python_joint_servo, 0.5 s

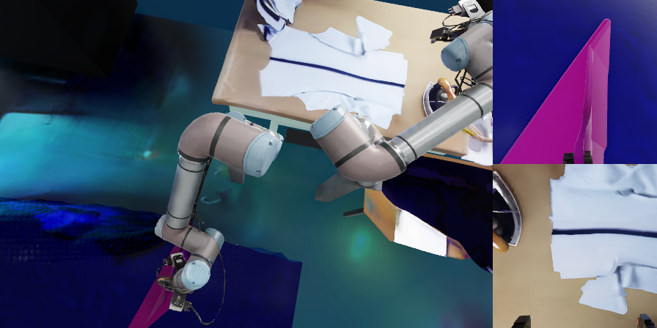R joints 45 -126 110 -94 -71 -40, 376 -369 449, 47 -1 -88, 1 100 0, 87. L joints 257 -67 111 -160 -107 -192, -644 390 134, -34 37 -86, 13 93 35, 9. Camera -403 158 1280, 24 5 -97, 22 -98 0
right.servo_j([0.779, -2.195, 1.914, -1.646, -1.239, -0.702])
right.gripper.move(0.087)
left.servo_j([4.490, -1.175, 1.937, -2.789, -1.864, -3.358])
left.gripper.move(0.009)

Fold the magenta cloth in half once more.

left.servo_j([4.551, -1.100, 1.884, -2.743, -1.919, -3.393])
left.gripper.move(0.000)
